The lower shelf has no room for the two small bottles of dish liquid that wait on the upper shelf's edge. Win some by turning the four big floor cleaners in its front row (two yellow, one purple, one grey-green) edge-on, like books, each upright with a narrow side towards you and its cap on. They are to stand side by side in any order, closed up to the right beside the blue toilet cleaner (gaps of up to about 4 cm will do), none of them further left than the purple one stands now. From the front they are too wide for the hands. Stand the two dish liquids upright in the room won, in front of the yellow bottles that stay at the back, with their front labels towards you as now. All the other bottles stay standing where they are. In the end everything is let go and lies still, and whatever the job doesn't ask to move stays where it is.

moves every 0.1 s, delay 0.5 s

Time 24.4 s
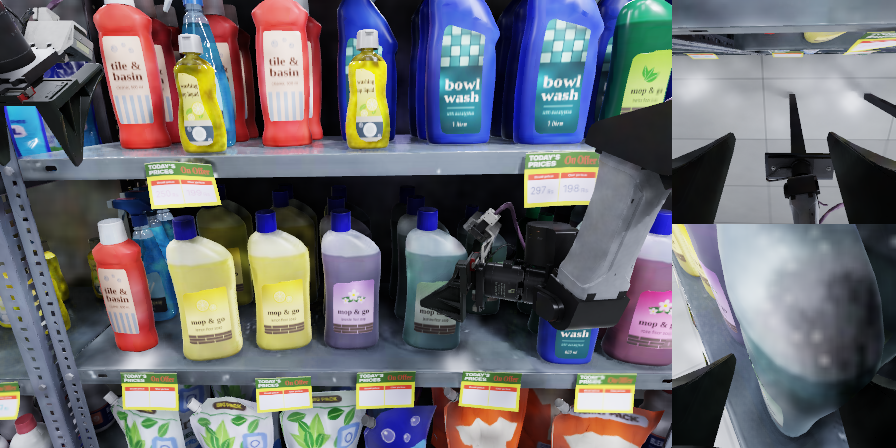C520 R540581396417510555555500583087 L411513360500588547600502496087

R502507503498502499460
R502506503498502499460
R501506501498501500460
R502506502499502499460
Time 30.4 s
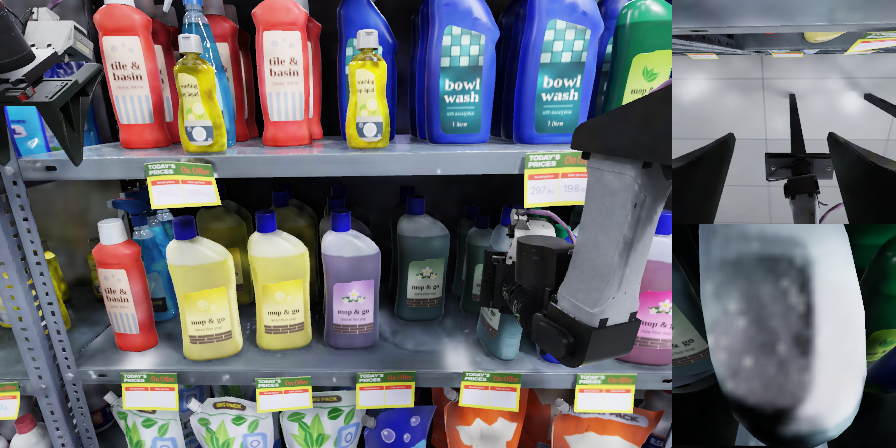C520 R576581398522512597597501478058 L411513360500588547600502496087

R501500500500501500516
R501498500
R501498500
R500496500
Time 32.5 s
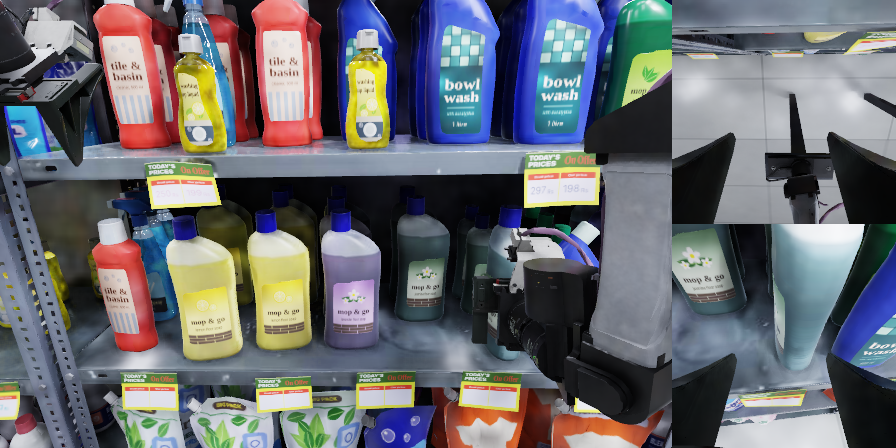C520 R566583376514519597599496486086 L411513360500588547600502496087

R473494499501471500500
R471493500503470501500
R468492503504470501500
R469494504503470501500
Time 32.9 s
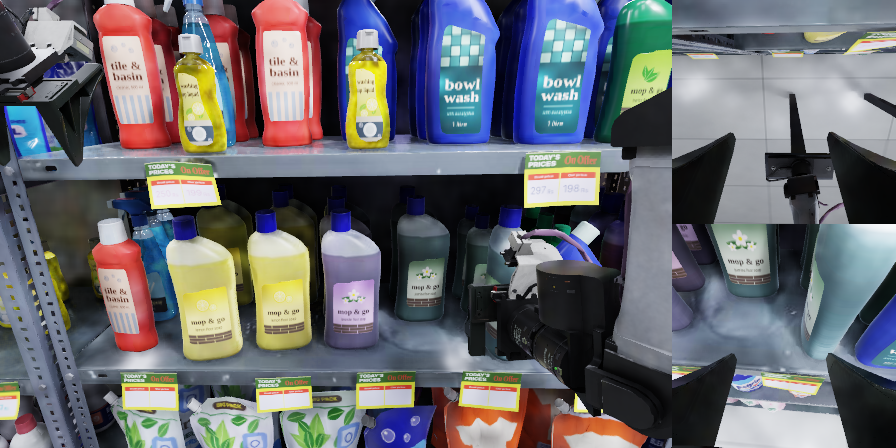C520 R558582371493522597600499507086 L411513360500588547600502496087

R468494506505469502500
R468496507506469502500
R466498508505469502500
R466495511506470503500
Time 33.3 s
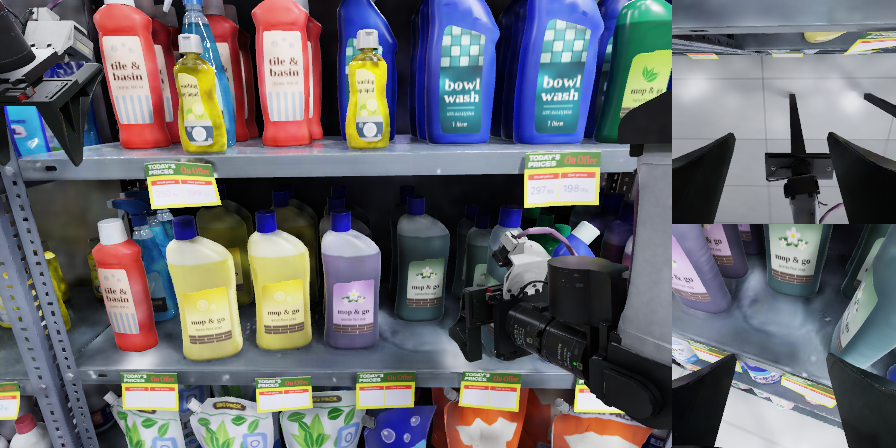C520 R551583372468523592595500532086 L411513360500588547600502496087

R468494512506472504500
R473497510504475503500
R478499507502478502500
R487497502502485501500
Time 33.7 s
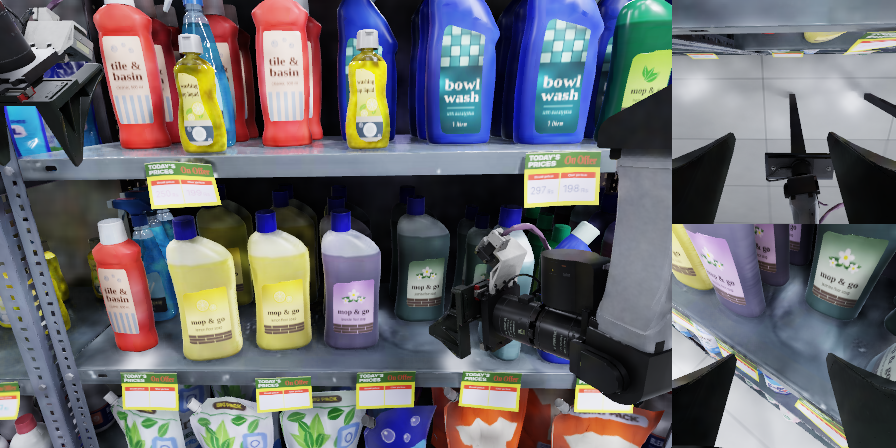C520 R542583376444519581582502557086 L411513360500588547600502496087

R490497502502488501500
R492498503502489501500
R493499505502490502500
R495499504502492501500
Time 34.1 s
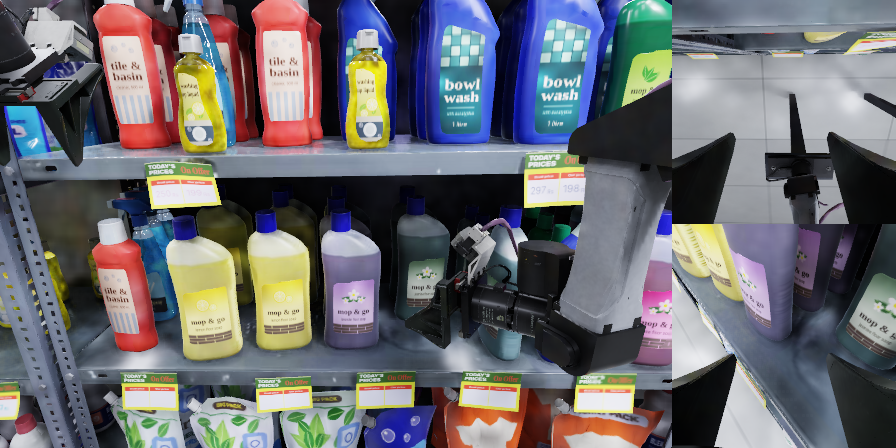C520 R532582382424512564565502576086 L411513360500588547600502496087

R496499503501493501500
R497497504501493501500
R497498504501493501500
R498499503500494501500
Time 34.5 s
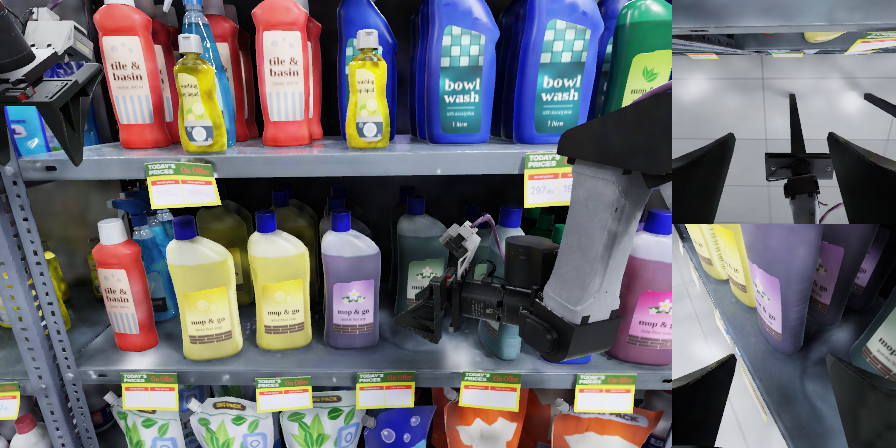C520 R527582384417510555555502583086 L411513360500588547600502496087

R500499502500496501500
R503499500
R504499500
R504498500
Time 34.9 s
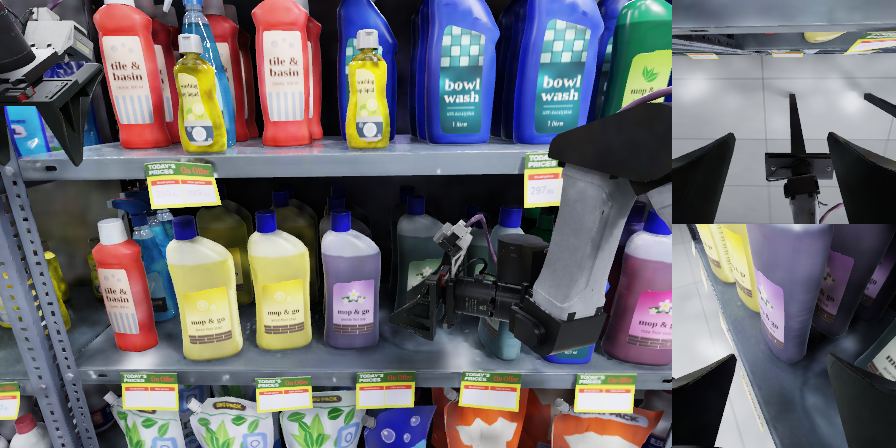C520 R525582386413508549549501587086 L411513360500588547600502496087

R504498501
R505498501
R505498501
R505497501
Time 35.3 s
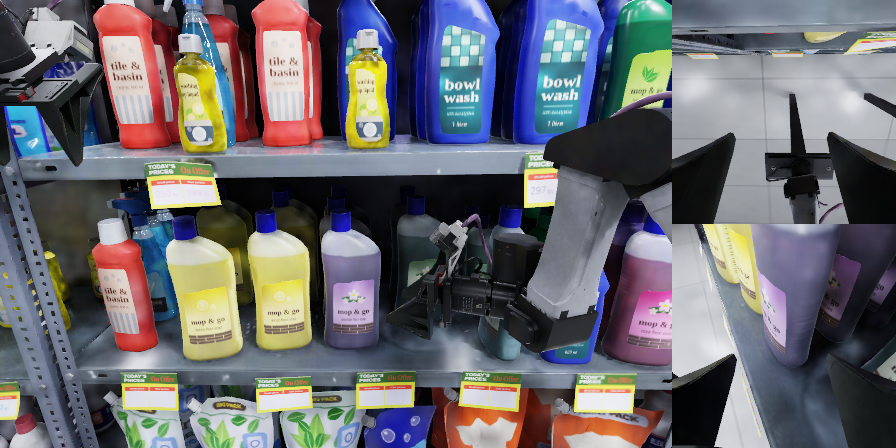C520 R523582386411507546546501589086 L411513360500588547600502496087

R505497501
R505497501
R504498501
R505497501
R504497501
R503498501
R503498501
R503498501
R503497501
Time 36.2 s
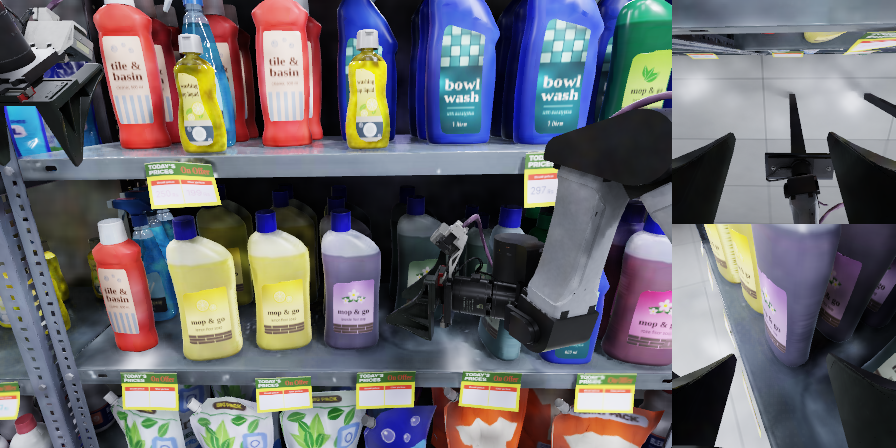C520 R523582386411507545545501589086 L411513360500588547600502496087

R503497501
R502498501
R501498500
R501498500
R501498500
R501498500
R501498500
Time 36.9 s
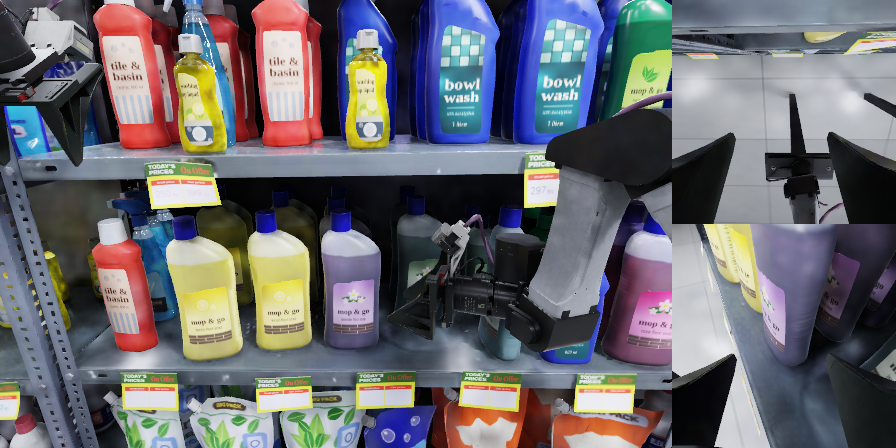C520 R524582386411507545545502589086 L411513360500588547600502496087

R501498500
R489498509500495500500
R477499518500491500500
R470500521501488500500
R467504515500488500500
R464505507500488500500
R466504504500489500500
R475503502500492499500
R479504500500494499500
R481504499501495500500
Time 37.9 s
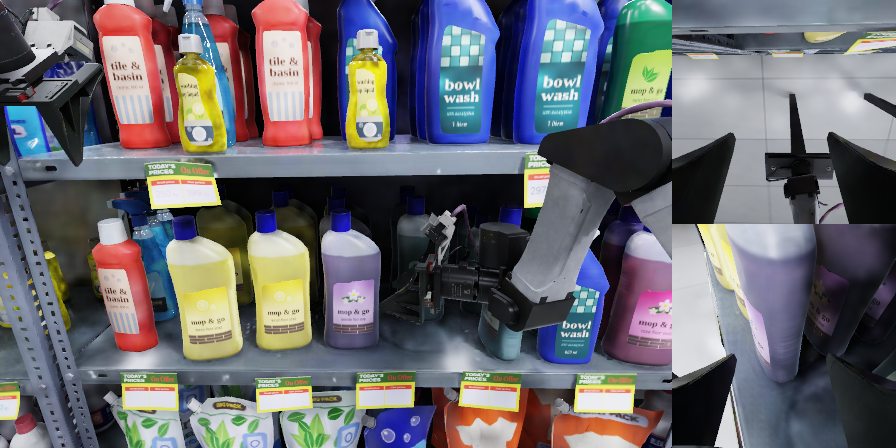C520 R520581395408506540540502592086 L411513360500588547600502496087

R480505499501495500500
R482506497500496499500
R484505498500496499500
R485504498500496499500
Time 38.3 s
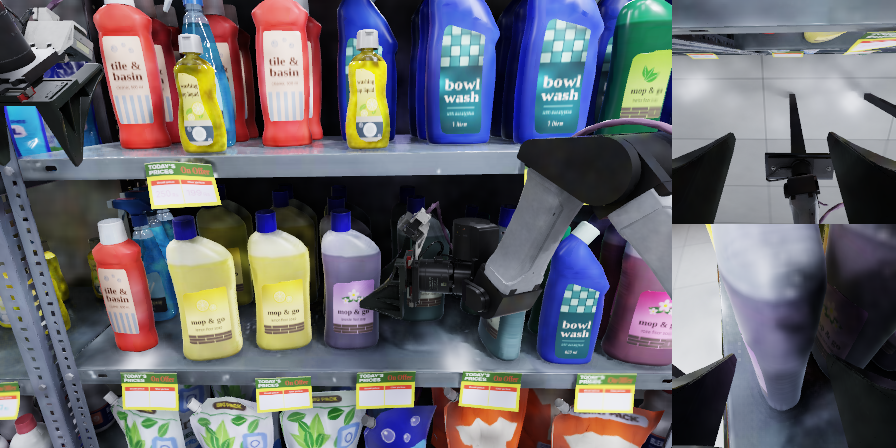C520 R511582398405506531531503595086 L411513360500588547600502496087

R485504499500497499500
R485505497500497499500
R487505496
R490505496
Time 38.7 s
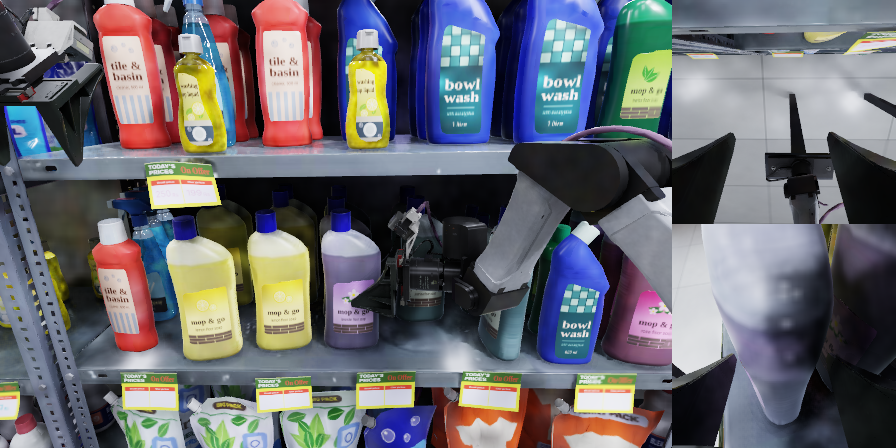C520 R508582399404506528528502596086 L411513360500588547600502496087

R492506497500498499460
R493506497501498499460
R493505497501499499460
R495506500501500499460
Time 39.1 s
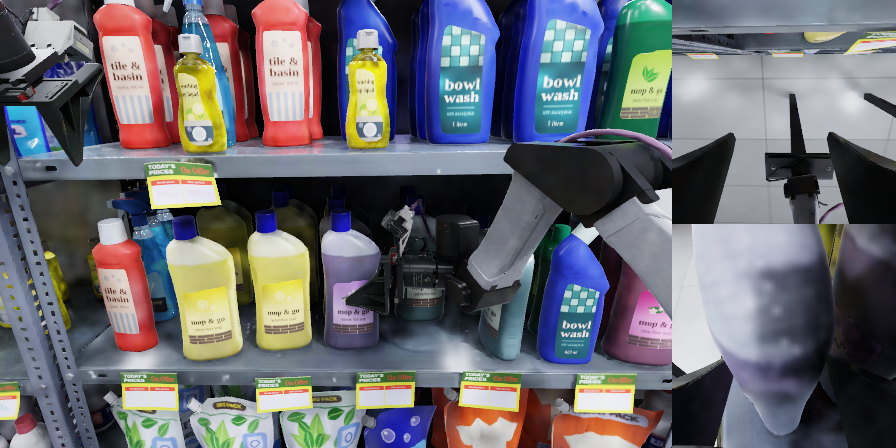C520 R505581400404506526526503596086 L411513360500588547600502496087

R495506500501501499460
R495506500501501499460
R495506500
R495506500
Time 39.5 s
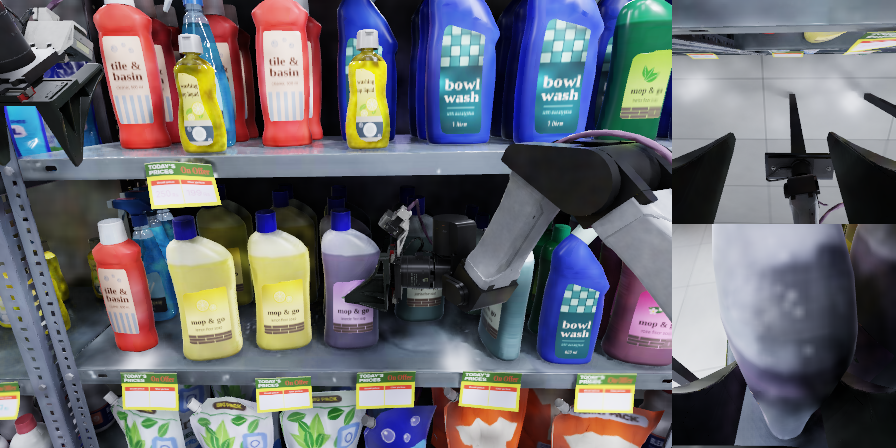C520 R503581399403506523523503597059 L411513360500588547600502496087

R495506500
R495506500
R496505500
R496505500
R496505500
R496505500
R497492502503503500490
R499479504506506501490
R503475504506512502490
R509472503506517502490
R515473503505522502490
R520473502504524503490
R523473503504525503490
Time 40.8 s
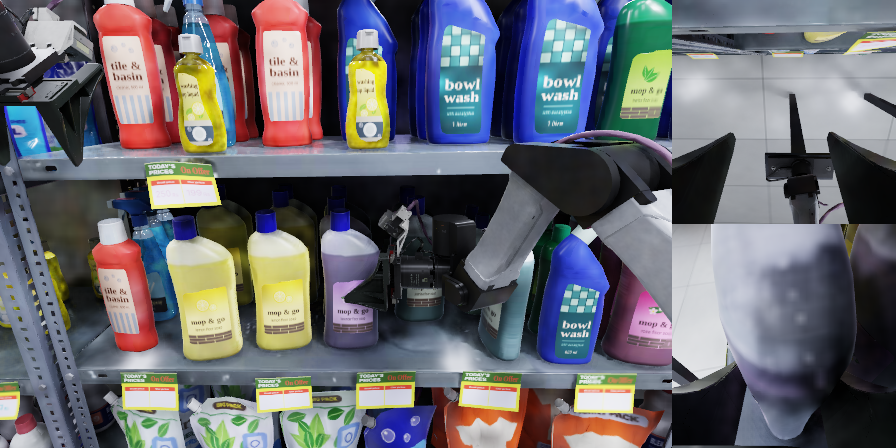C520 R503581399403506523524503597058 L411513360500588547600502496087

R525473504503526503490
R526473504503527504490
R527473504504527504490
R528473504504527504490
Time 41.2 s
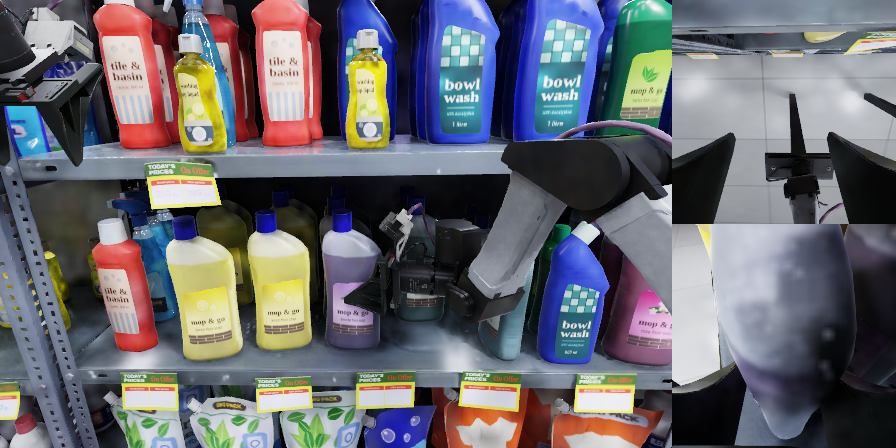C520 R505581397408506538538500592058 L411513360500588547600502496087

R529473505503528504490
R531474505503528504490
R532473505504528504490
R535473506505529504490
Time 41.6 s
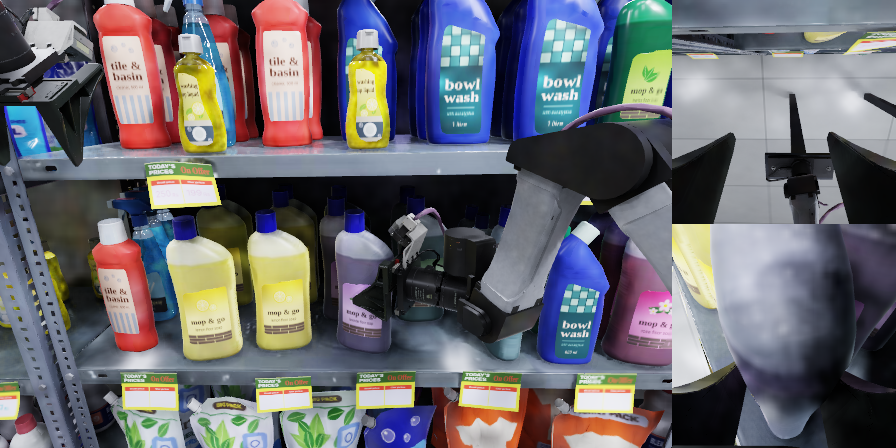C520 R510581396420506559559500581059 L411513360500588547600502496087

R537473506505530504490
R539473507505530504490
R540473507506531503490
R542473507506531503490
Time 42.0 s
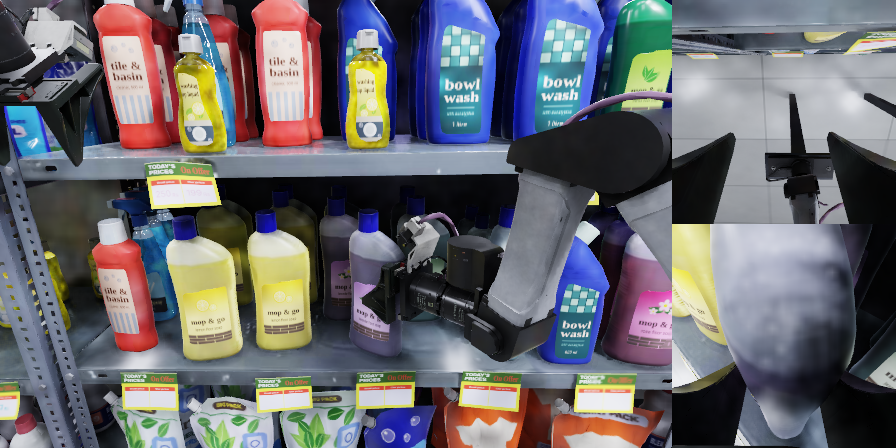C520 R516581395436507576577501564059 L411513360500588547600502496087

R545473507505532503490
R547473506505532503490
R549472506505533503490
R549472505505534504490
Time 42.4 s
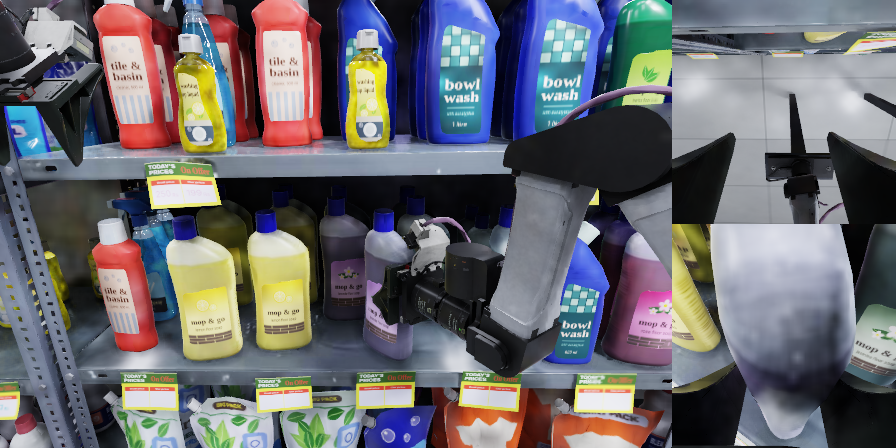C520 R522581394455507589590501545059 L411513360500588547600502496087

R549472505506534504490
R549472504506532504490
R547472504506529503490
R539471504506524503490
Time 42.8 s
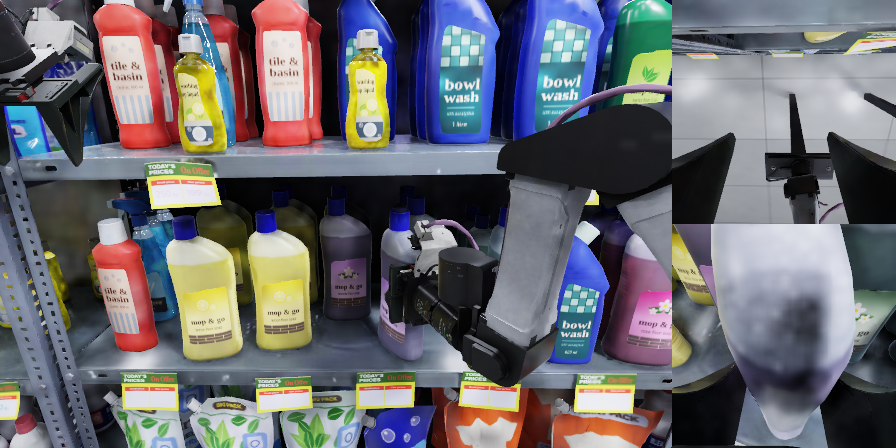C520 R527581395475507596597501525058 L411513360500588547600502496087

R535472504506518503490
R531472504506514503490
R529472504506512503490
R530473504506511503490
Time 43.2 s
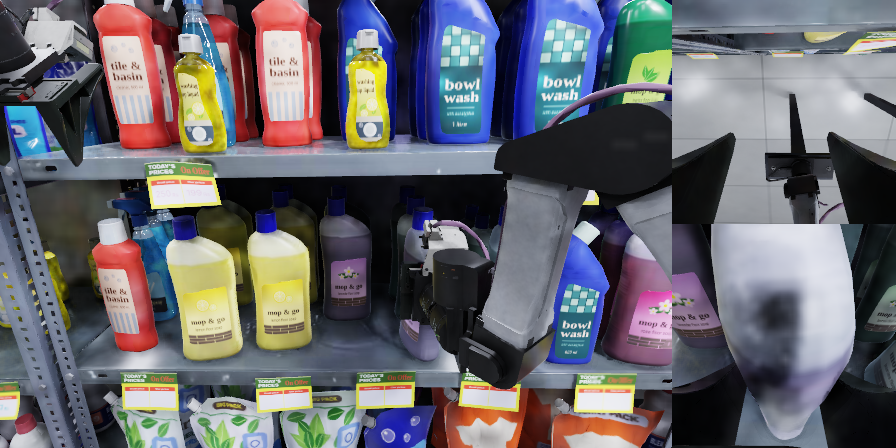C520 R538581395503507600600500497058 L411513360500588547600502496087

R531473504506510503490
R530473503506510503490
R529473502506509502490
R527473502506509502490
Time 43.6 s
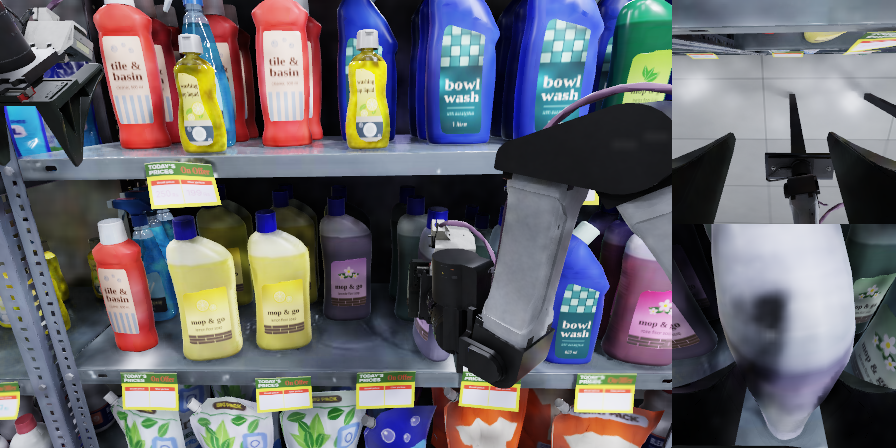C520 R543581395514507599599500486058 L411513360500588547600502496087

R524474502506508502490
R522474502506508502490
R520474501506507502490
R520474501506507502490
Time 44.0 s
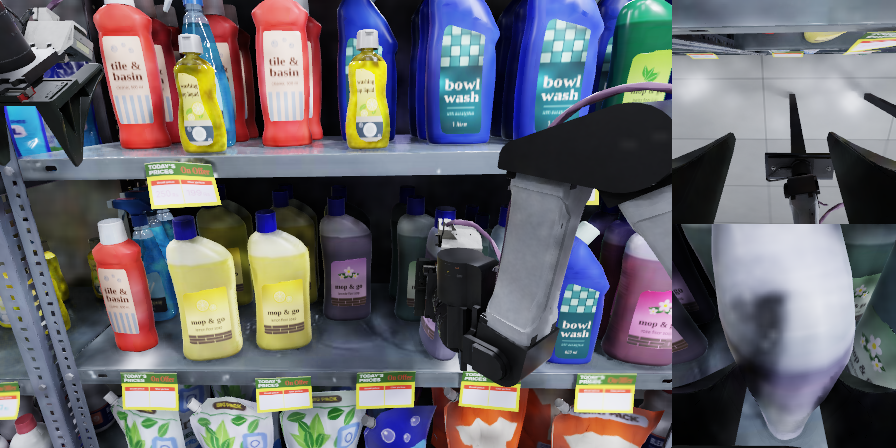C520 R546581395517507598599500483058 L411513360500588547600502496087

R520474501506507502490
R519474501506507502490
R519474502506507502490
R516474503506506502490
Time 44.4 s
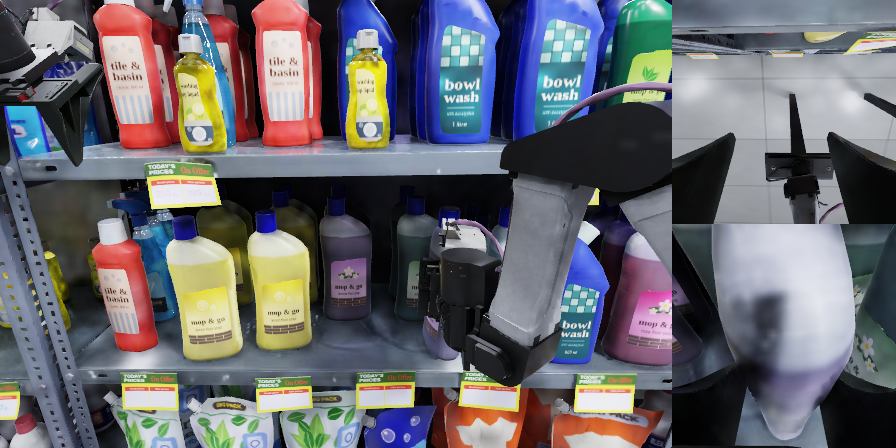C520 R548581396518507598598500482058 L411513360500588547600502496087

R511474503506505502490
R508474503506504502490
R508474503506504502490
R508474503506504502490
R512474503506503502490
R517474503506503502490
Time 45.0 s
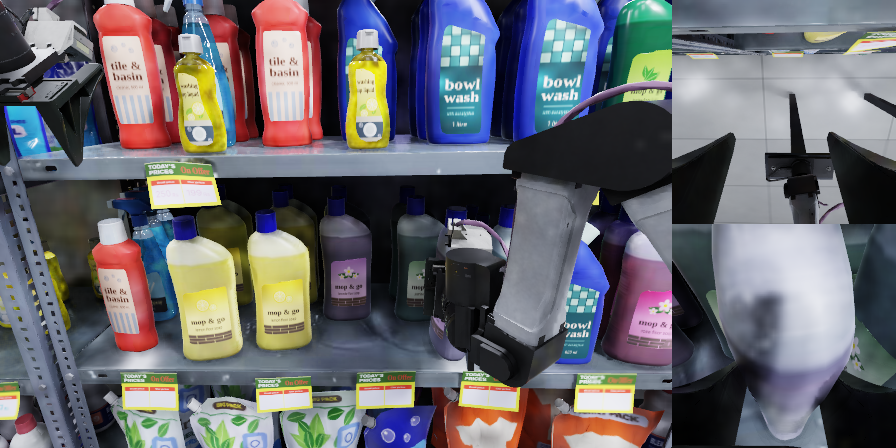C520 R551581395521507598598500479058 L411513360500588547600502496087

R516474503506503502490
R512474503506503502490
R503487502502502500490
R496501500499500498490
R497499501500500499523
R498499501500501499523
R499499502500501499520
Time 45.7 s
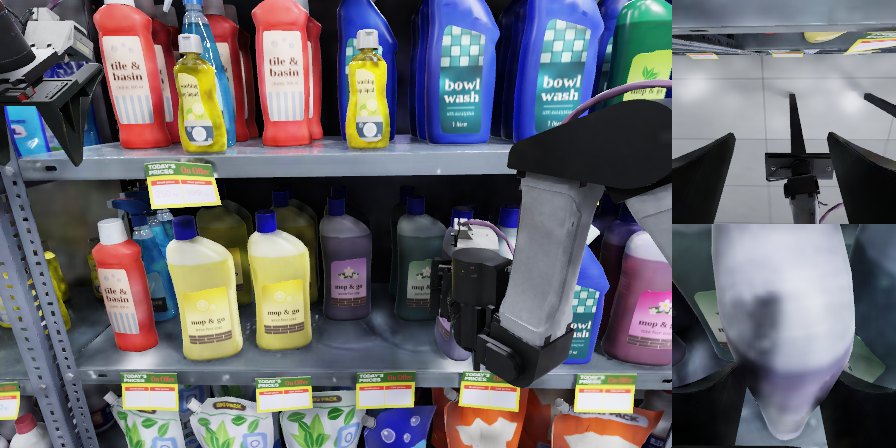C520 R553581395522507597597499478058 L411513360500588547600502496087

R497499501
R496500501
R495500501
R495501501
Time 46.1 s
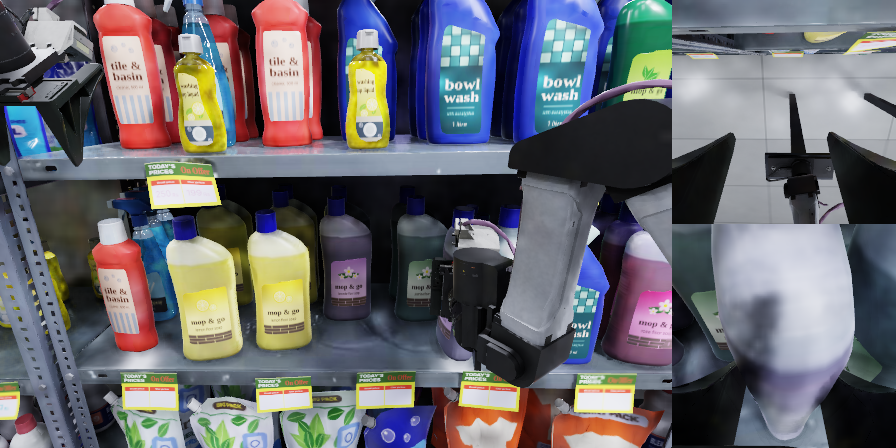C520 R554581395524507597597499476069 L411513360500588547600502496087

R492500496
R489501491
R486501482
R486501474
